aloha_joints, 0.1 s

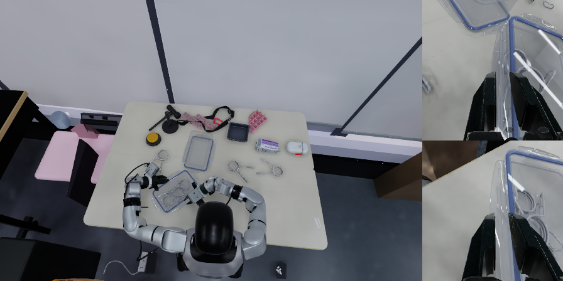R joints -70 -19 66 10 22 7 55, 192 133 86, -39 71 -59, 73 63 28, 15. L joints -25 69 -6 21 -40 37 -72, 292 246 89, 39 -71 -59, -66 -66 36, 15. Camera -98 10 1175, 49 3 -87, 6 -100 1
[-0.431, 1.208, -0.104, 0.360, -0.690, 0.638, -1.257, 0.18, -1.221, -0.333, 1.154, 0.172, 0.391, 0.116, 0.963, 0.18]

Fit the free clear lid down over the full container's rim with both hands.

[-0.435, 1.217, -0.093, 0.374, -0.690, 0.615, -1.266, 0.00, -1.241, -0.328, 1.140, 0.174, 0.391, 0.111, 0.958, 0.00]
